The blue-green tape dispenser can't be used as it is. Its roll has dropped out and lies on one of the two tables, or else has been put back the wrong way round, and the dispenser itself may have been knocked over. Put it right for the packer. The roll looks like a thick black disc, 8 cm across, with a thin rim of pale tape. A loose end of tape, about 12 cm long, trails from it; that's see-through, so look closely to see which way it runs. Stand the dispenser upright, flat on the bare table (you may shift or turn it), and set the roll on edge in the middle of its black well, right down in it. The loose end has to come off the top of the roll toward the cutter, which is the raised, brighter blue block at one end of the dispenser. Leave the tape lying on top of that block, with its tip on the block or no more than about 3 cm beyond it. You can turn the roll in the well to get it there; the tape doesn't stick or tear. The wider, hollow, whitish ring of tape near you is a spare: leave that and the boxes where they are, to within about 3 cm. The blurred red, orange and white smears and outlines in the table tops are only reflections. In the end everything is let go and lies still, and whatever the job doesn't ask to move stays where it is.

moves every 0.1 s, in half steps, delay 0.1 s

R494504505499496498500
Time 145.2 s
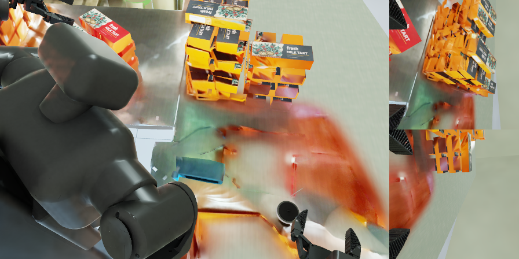C557 R585693307541526588591501457105e475671232 L400658468580558519522502402105e344660383

R486510511495492497500
R472522523489484493500
R460528533487478493500
R452536539485476491500
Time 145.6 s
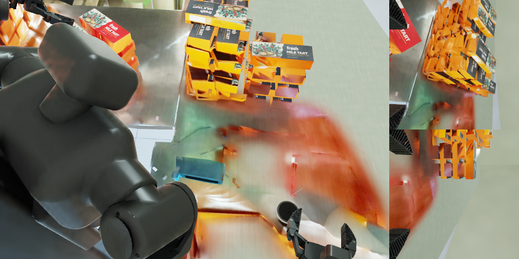C557 R581695310535529589594495465105e476670232 L400658468580558519522502402105e344660383

R449538541484474490500
R463528527488482494500e513488487
R465526526488480494500e517486486
R454532535484474490500
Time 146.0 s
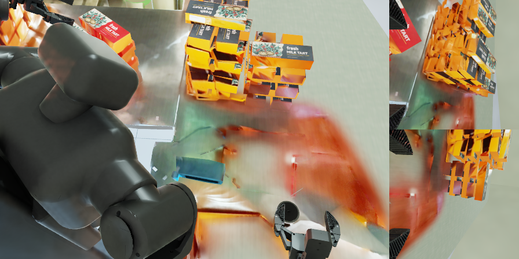C557 R573701317523536590597486481105e478669229 L400658468580558519522502402105e344660383

R464526529489482493500
R461526529489482493500
R452532536484474490500
R463522530489480493500
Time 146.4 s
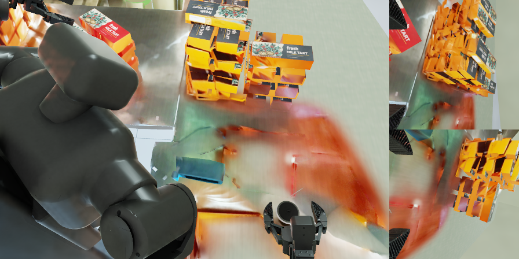C557 R565707323512544589598479497105e481667228 L400658468580558519522502402105e344660383

R464522529489480493500
R455530536485474491500
R464520532489480493500
R464520532491482492500
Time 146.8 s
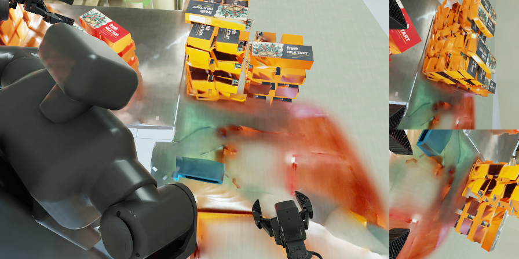C557 R557713329501552586595474515105e487666227 L400658468580558519522502402105e344660383

R456528538486476489500
R464520532489480493500
R464520532489480493500
R456530535485476491500
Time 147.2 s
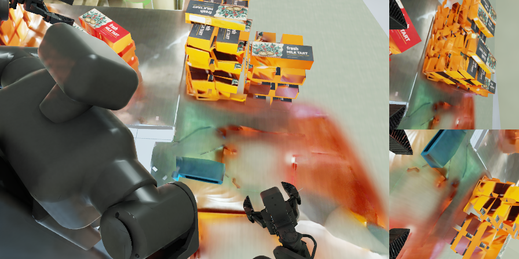C557 R550718335493559580591470530105e492665227 L400658468580558519522502402105e344660383

R463520530489480493500
R463520530489480493500
R455530536485476491500
R463520530491480492500
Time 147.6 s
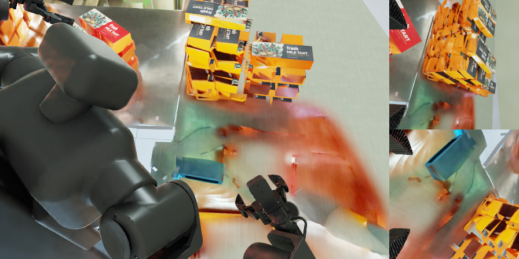C557 R543723341486567572583468546105e498665229 L400658468580558519522502402105e344660383

R463520530491480492500
R455530536484476490500
R464518532489480493500
R464516535491480492500
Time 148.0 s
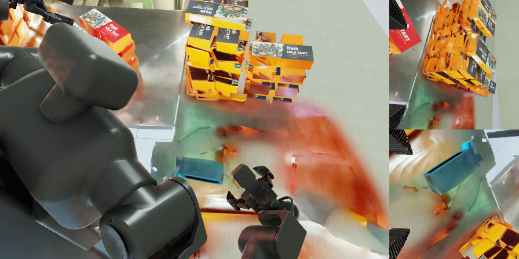C557 R535729347480575563573469561105e505666234 L400658468580558519522502402105e344660383

R459530535484476490500
R463520530491480495500
R465518533492480493500
R458532534484476490500
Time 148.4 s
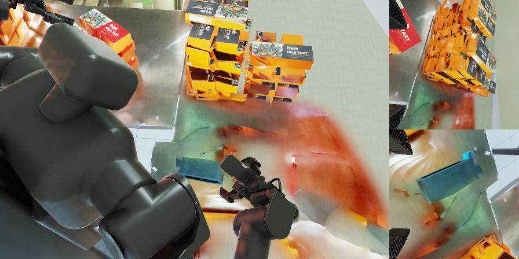C557 R528734353476581553562470573105e510669240 L400658468580558519522502402105e344660383

R462520533489482493500
R464518535489480493500
R459530535484476490500
R462520533492482493500
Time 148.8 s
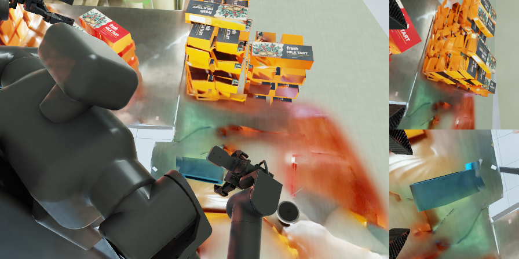C557 R521739358475588541548475584105e514673250 L400658468580558519522502402105e344660383

R465520530492482493500
R466526528488480492500
R461520534489480493500
R472518525491484495500
